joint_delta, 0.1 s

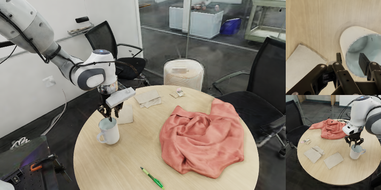R joints 11 24 0 -127 1 148 -90, 523 108 138, -5 0 -100, -98 -17 5, 36. Camera 342 -535 745, 39 70 -60, 83 -54 -9

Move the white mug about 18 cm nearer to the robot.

R500539500508499540499501
